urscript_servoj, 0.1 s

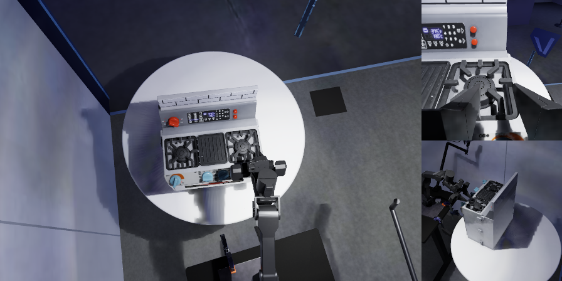R joints -15 106 123 -43 -4 -2, 511 -123 419, 88 -16 -44, -18 -98 -1, 36. Camera 268 105 1545, 28 -8 -96, -27 -96 0
servoj([-0.2579, 1.8533, 2.1501, -0.7546, -0.0719, -0.0263])
rq_move(147)

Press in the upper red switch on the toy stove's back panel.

servoj([-0.2167, 1.9210, 2.1437, -0.5253, 0.0334, 0.0104])
rq_move(27)
